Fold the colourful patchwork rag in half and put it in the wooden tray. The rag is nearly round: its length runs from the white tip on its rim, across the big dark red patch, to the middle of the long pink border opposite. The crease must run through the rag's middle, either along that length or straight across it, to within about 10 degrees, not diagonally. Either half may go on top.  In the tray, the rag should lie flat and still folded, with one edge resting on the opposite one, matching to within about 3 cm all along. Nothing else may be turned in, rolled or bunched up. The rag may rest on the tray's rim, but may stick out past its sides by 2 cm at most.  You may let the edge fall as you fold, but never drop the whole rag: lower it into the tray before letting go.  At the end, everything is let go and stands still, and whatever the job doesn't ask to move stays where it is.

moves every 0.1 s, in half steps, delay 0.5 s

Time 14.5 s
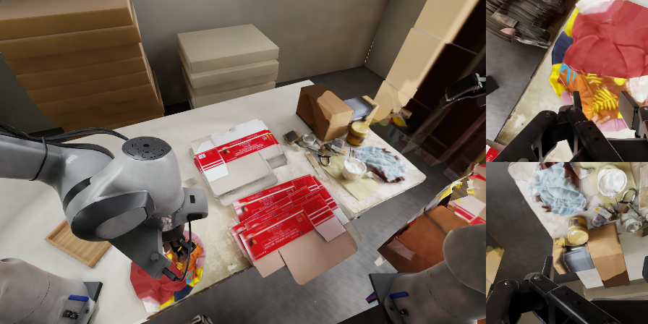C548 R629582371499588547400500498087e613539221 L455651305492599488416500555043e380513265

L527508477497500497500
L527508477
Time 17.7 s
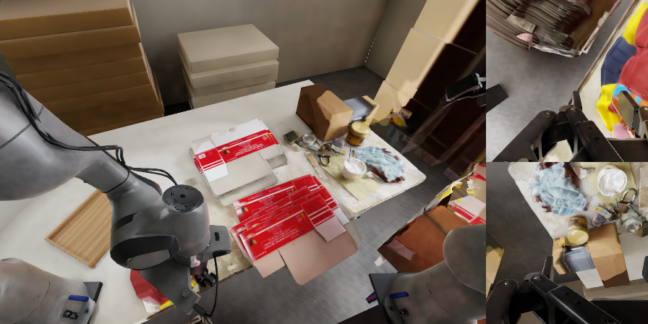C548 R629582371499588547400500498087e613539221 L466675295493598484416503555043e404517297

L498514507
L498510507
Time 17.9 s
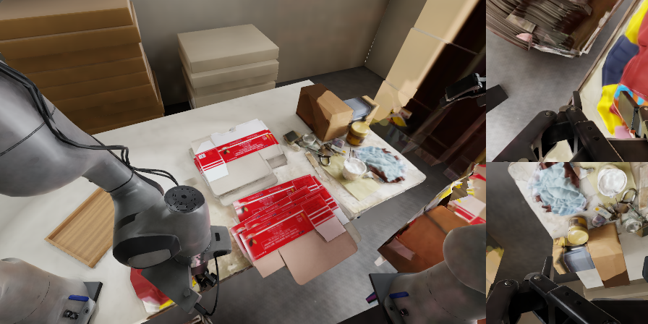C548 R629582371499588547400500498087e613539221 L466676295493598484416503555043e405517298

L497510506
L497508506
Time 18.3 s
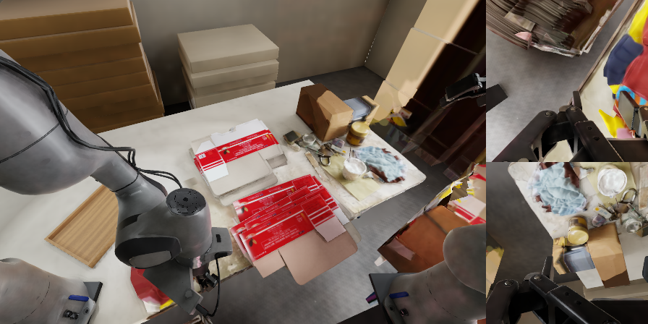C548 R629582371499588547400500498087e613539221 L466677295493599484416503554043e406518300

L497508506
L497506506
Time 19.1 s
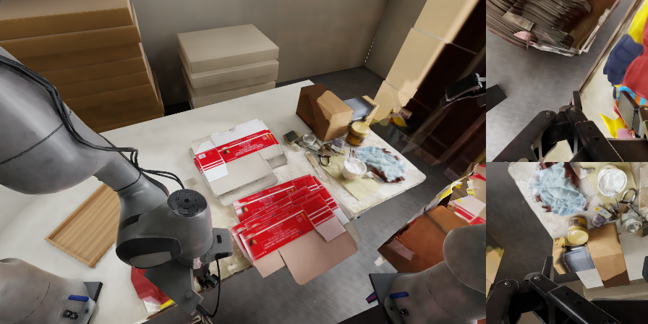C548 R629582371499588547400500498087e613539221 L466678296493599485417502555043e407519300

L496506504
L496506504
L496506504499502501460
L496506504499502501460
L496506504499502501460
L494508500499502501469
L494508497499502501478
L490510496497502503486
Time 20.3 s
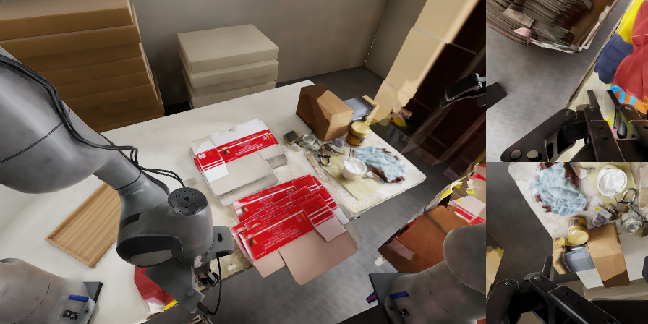C548 R629582371499588547400500498087e613539221 L467677296494599486417503555010e406518300

L486510500
L486510500
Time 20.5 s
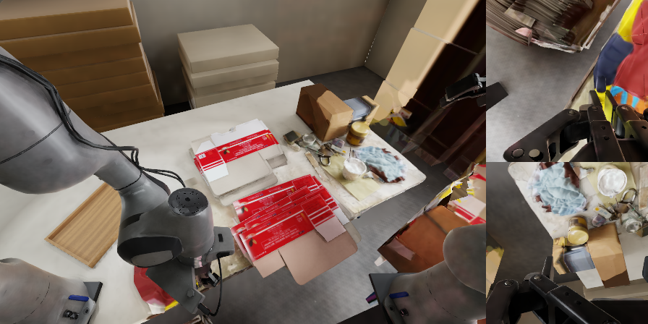C548 R629582371499588547400500498087e613539221 L467677296494599485417503555010e407519300

L486510500
L477486502
L470462506
L457436516
L444414528
L428396552506504503491
L416386566510506504491
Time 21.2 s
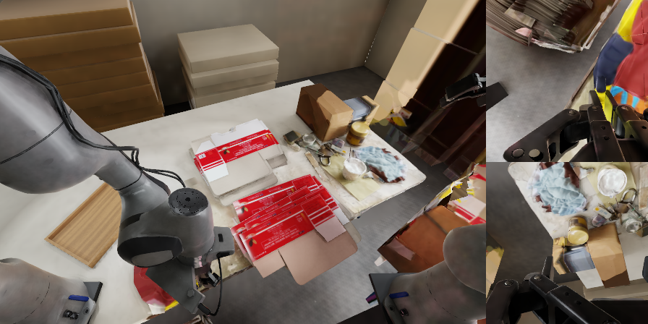C548 R629582371499588547400500498087e613539221 L467677296494599485417503555010e406519300

L406384576511506503491
L401386578510504502491
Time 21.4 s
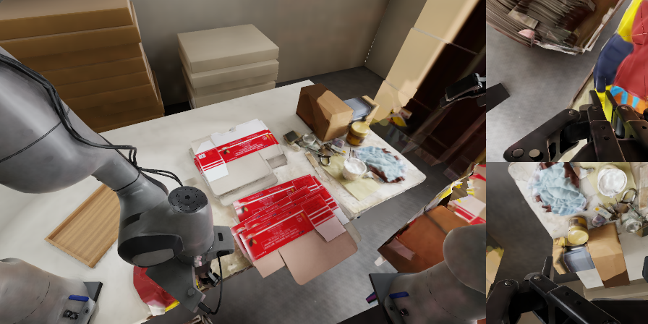C548 R629582371499588547400500498087e613539221 L467675295494598482416505554010e404517298

L396392582508502500491
L393400579506500500491
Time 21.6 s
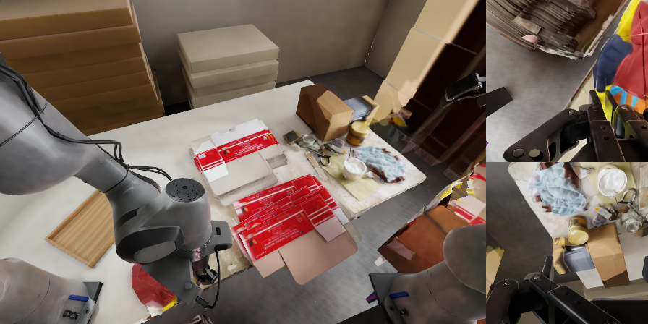C548 R629582371499588547400500498087e613539221 L465670297494598479416506554010e400515292

L392406578
L391412577504498499491
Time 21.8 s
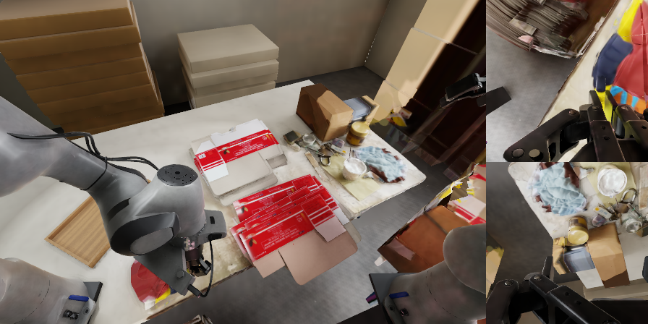C548 R629582371499588547400500498087e613539221 L461663302493598481416505554010e393513282

L414436555
L437460530
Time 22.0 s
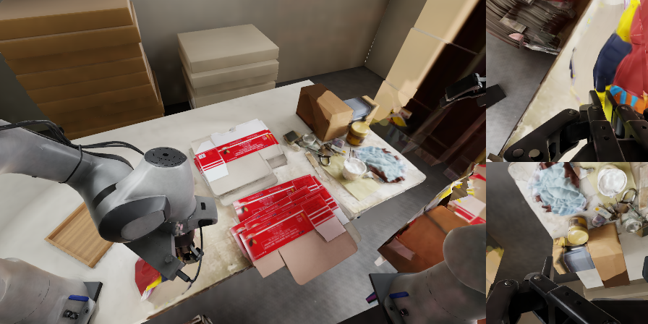C548 R629582371499588547400500498087e613539221 L455656308492598482416503554010e386512272

L459480509
L469490499501506504491
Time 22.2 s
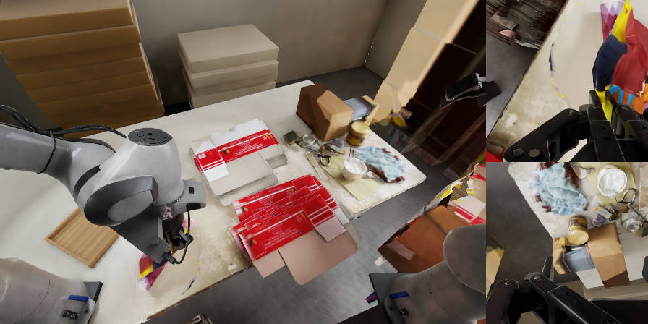C548 R629582371499588547400500498087e613539221 L449649314493598483415503553010e381513265

L473492498500506503491
L475492497500506503491
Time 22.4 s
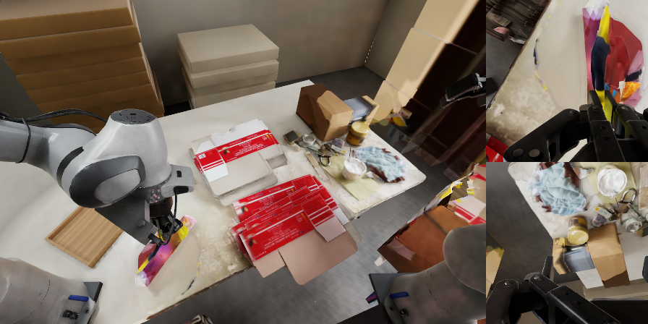C548 R629582371499588547400500498087e613539221 L444644320494598483415504552010e377514260

L479492498
L484494501
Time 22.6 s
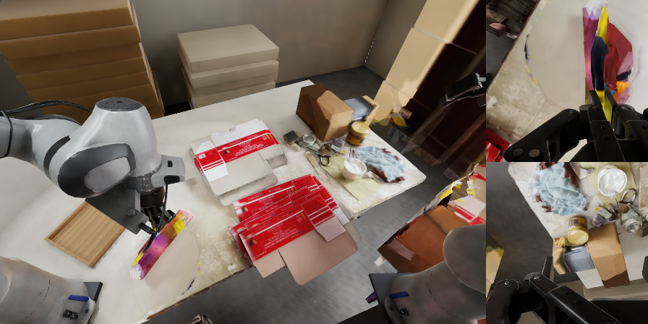C548 R629582371499588547400500498087e613539221 L442642321495599484414504552010e375515258

L492496500
hold
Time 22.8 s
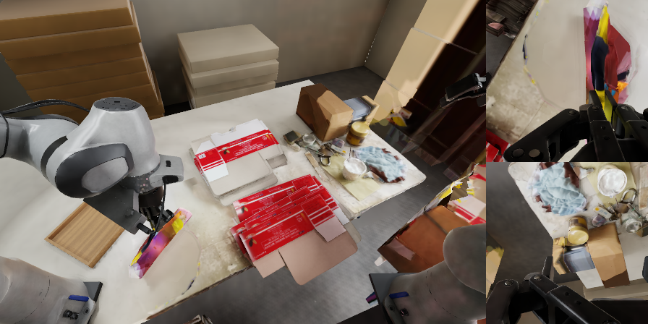C548 R629582371499588547400500498087e613539221 L441642321494599484415503552010e375515257

hold
L504502499
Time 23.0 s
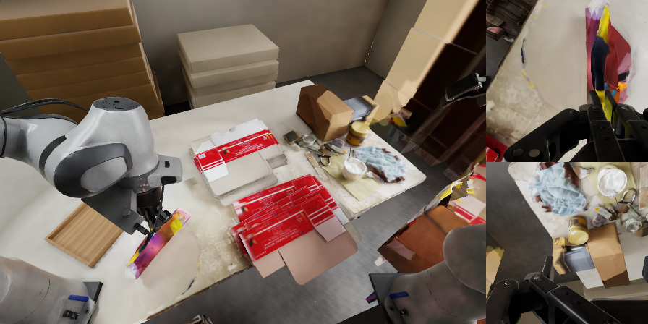C548 R629582371499588547400500498087e613539221 L440642321493598484415503553010e374515255

L504502499
L506502500
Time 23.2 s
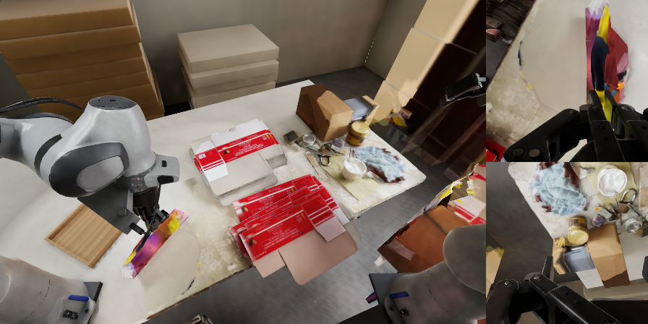C548 R629582371499588547400500498087e613539221 L438641321493599485416503554010e374516253

L506502500
L506502500
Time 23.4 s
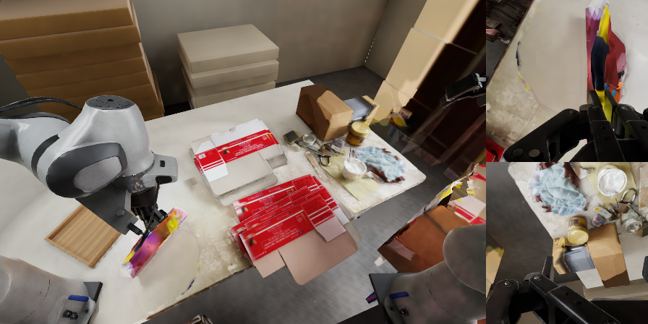C548 R629582371499588547400500498087e613539221 L438641321493599485416502554010e373516253

L506502500
L506502500
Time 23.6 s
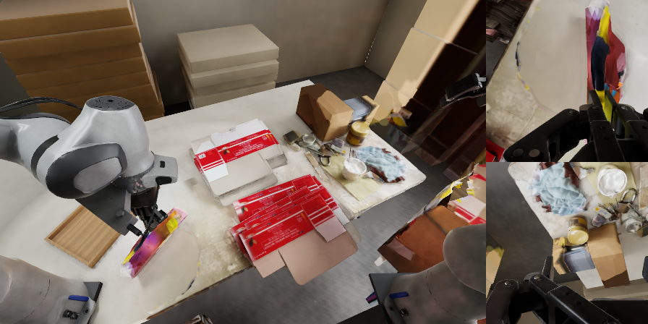C548 R629582371499588547400500498087e613539221 L438641321493599485416502554010e373516253

L506502500
L484494518
L461486537
L441478554
L442478547
L435474548
L432472548
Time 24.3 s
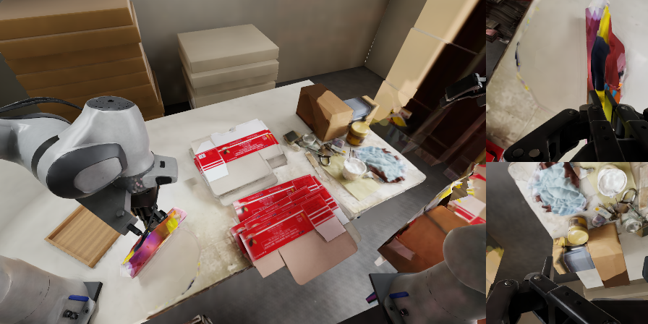C548 R629582371499588547400500498087e613539221 L438641321493599485416502554010e374516253

L422468555
L435472542
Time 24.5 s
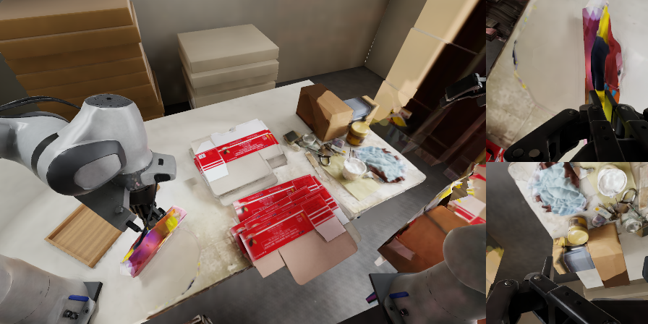C548 R629582371499588547400500498087e613539221 L435641324493598484416503553010e374516253

L431474541
L428476541
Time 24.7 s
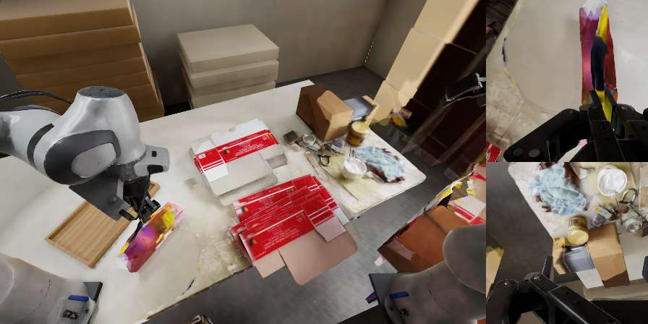C548 R629582371499588547400500498087e613539221 L431640328494598483415504553010e375516253

L417476546
L433480534
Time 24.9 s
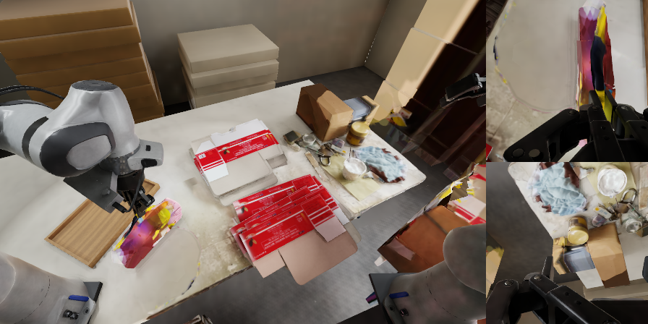C548 R629582371499588547400500498087e613539221 L425638333494598484415503553010e375516253

L428484532
L423486532
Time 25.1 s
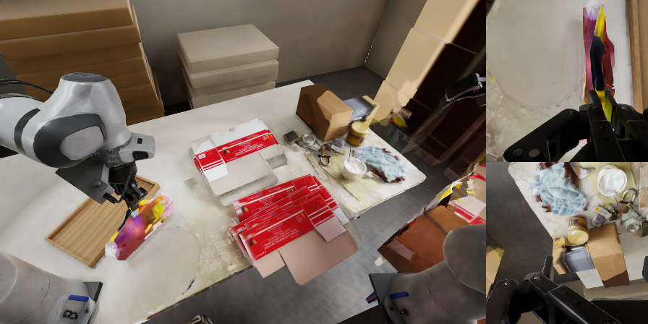C548 R629582371499588547400500498087e613539221 L422637335494598484415504553010e375517252

L410488536
L427488528
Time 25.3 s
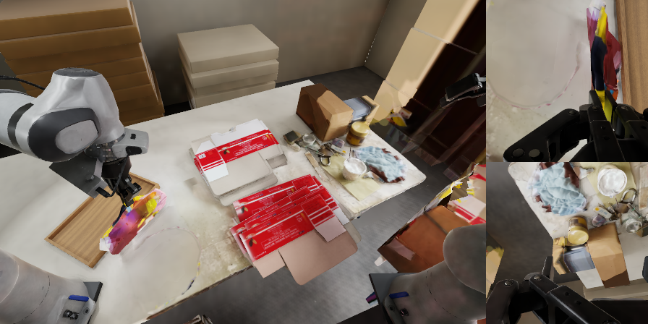C548 R629582371499588547400500498087e613539221 L415636339494599484415503553010e376517252

L426490527
L423492529
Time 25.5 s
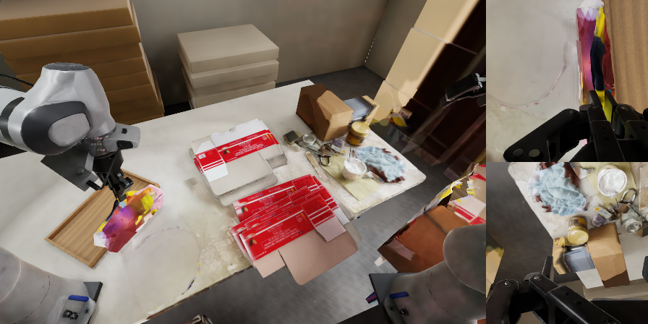C548 R629582371499588547400500498087e613539221 L412636341494599484415503553010e376517252

L411494535
L430494528
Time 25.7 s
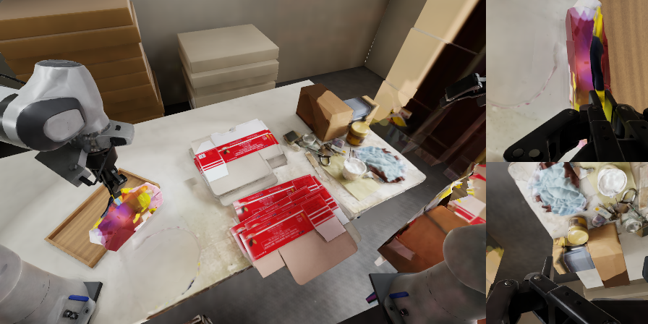C548 R629582371499588547400500498087e613539221 L406635344494599484415503553010e376516252

L430504531
L428514535
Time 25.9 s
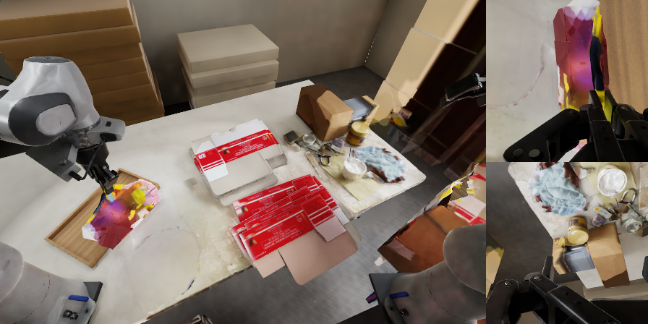C548 R629582371499588547400500498087e613539221 L401635346494599484415503553010e377516253

L427520539
L424534542
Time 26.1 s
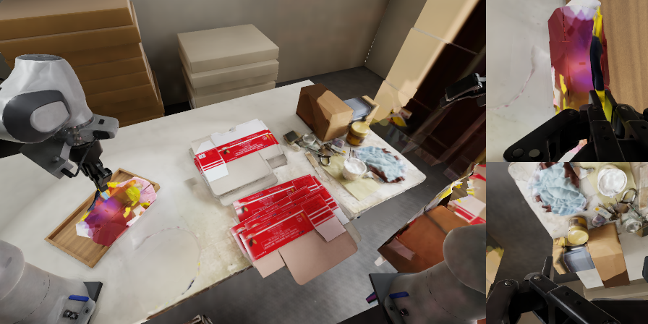C548 R629582371499588547400500498087e613539221 L395635348494599485415503553010e377516253

L425546543
L433550539
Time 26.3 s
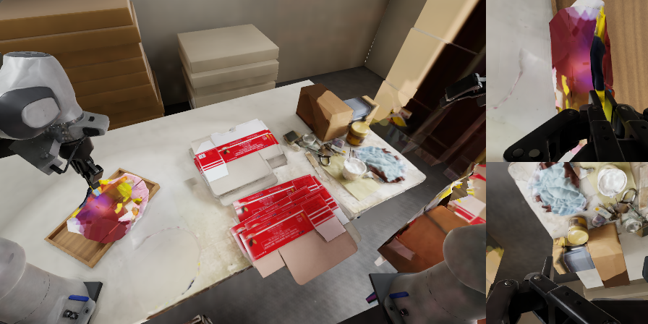C548 R629582371499588547400500498087e613539221 L390634350494599484415503553010e378516254

L437558538
L437566538
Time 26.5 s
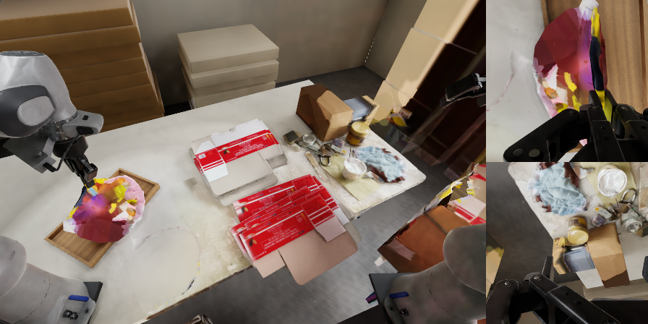C548 R629582371499588547400500498087e613539221 L385635352494599484415503553010e378515256

L447556534
L445562533
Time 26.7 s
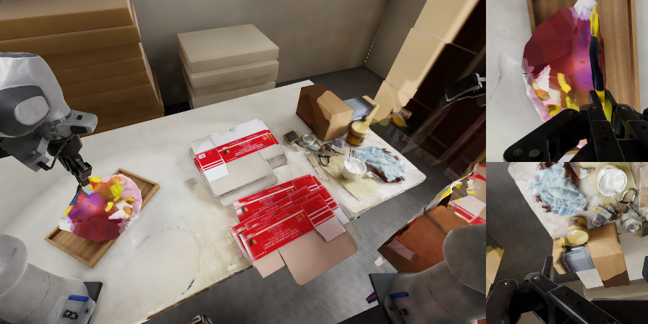C548 R629582371499588547400500498087e613539221 L380638354494599485415503553010e379514260

L445564533
L477544519
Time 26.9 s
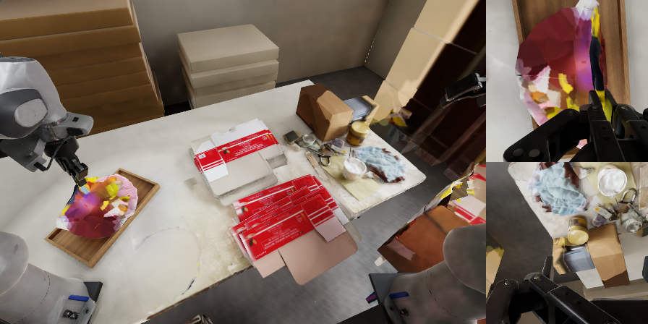C548 R629582371499588547400500498087e613539221 L375641357494599485415503553010e379513265

L508522503
L547510486
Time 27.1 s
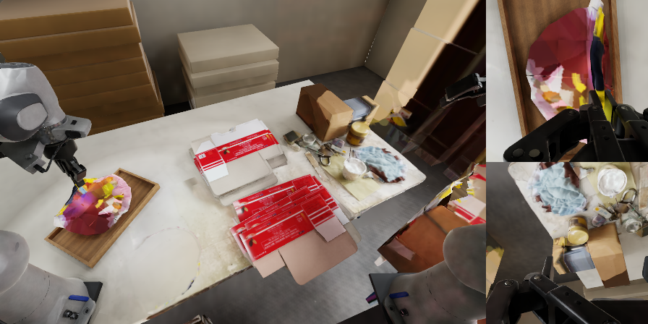C548 R629582371499588547400500498087e613539221 L371646359494599485415503553010e378512271

L573506475
L566504476
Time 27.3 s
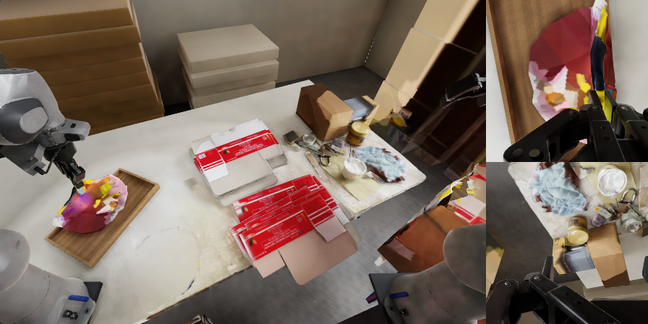C548 R629582371499588547400500498087e613539221 L367651361494599484415503552010e378511278

L572518468
L570530463
